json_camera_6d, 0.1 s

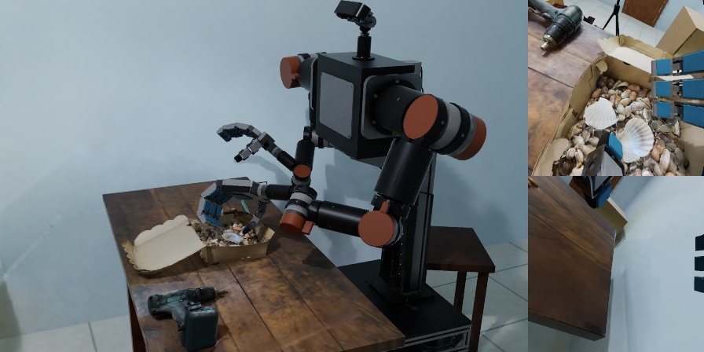R -117 -92 2375, -74 67 -3, 34 34 -87, 141, tips -102 -34 150, -164 -200 127, -134 -218 125, -105 -237 123. L -95 160 1838, -26 96 -12, -96 -25 9, 65, tips -101 58 140, -114 138 143, -85 151 141, -56 165 137. Camera 859, 0 -94 -34
{"right": {"position": [-0.117, -0.092, 2.375], "rotation": [0.578, 0.656, 0.485, 0.343, 0.344, -0.874], "gripper": 0.141, "thumb": [-0.102, -0.034, 0.150], "index": [-0.164, -0.200, 0.127], "middle": [-0.134, -0.218, 0.125], "ring": [-0.105, -0.237, 0.123]}, "left": {"position": [-0.095, 0.160, 1.838], "rotation": [-0.060, -0.143, -0.988, -0.965, -0.246, 0.094], "gripper": 0.065, "thumb": [-0.101, 0.058, 0.140], "index": [-0.114, 0.138, 0.143], "middle": [-0.085, 0.151, 0.141], "ring": [-0.056, 0.165, 0.137]}}

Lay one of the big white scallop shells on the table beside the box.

{"right": {"position": [-0.117, -0.092, 2.375], "rotation": [0.578, 0.656, 0.485, 0.343, 0.344, -0.874], "gripper": 0.142, "thumb": [-0.102, -0.034, 0.150], "index": [-0.164, -0.200, 0.127], "middle": [-0.135, -0.219, 0.125], "ring": [-0.105, -0.237, 0.123]}, "left": {"position": [-0.098, 0.161, 1.840], "rotation": [-0.125, -0.133, -0.983, -0.949, -0.273, 0.157], "gripper": 0.069, "thumb": [-0.101, 0.058, 0.140], "index": [-0.114, 0.138, 0.143], "middle": [-0.085, 0.151, 0.141], "ring": [-0.056, 0.165, 0.137]}}
